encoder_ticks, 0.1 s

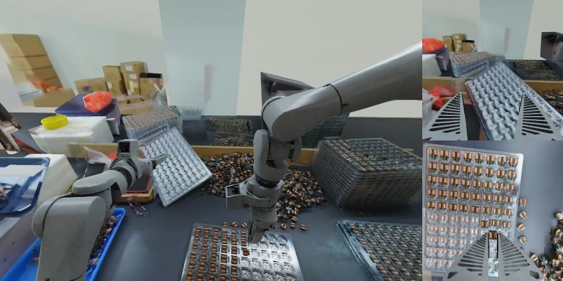R joints 41 -38 -121 -131 90 -66 1, 191 -108 75, 0 1 -100, 100 -2 0, 17. L joints 83 2 -7 -146 -3 63 -5, 447 268 203, 94 0 -34, 0 -100 0, 119. Base. Camera -119 25 600, 87 0 -50, 0 -100 1
2516,1620,674,561,3071,1299,2065,17,2989,2069,1968,386,2019,2769,1992,119,0,0,2048

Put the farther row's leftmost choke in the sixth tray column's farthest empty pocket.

2535,1655,647,556,3194,1332,1964,15,2989,2069,1968,386,2019,2769,1992,119,0,0,2048
